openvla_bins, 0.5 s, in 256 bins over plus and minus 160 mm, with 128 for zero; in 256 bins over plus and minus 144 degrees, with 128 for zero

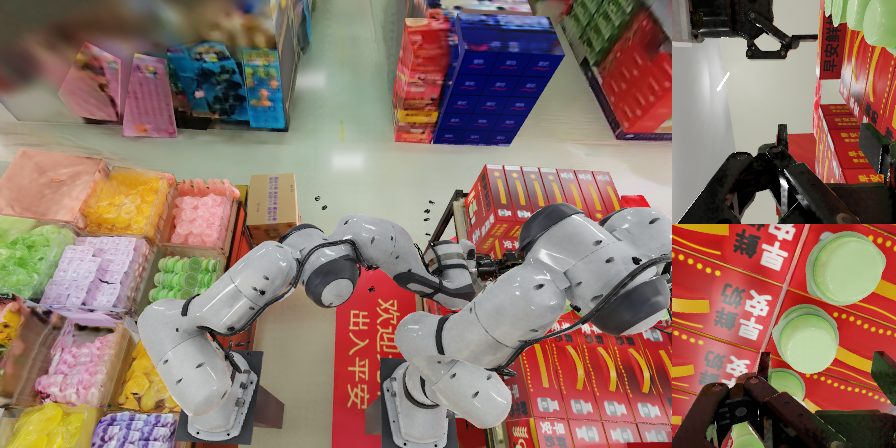R 769 205 1064, -2 51 86, -30 -82 48, 78. L 561 119 1089, 99 -8 7, -2 51 86, 59. Camera 1321, 1 -51 -86

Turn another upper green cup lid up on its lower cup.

138 146 162 128 128 128 226 128 128 128 128 128 128 170
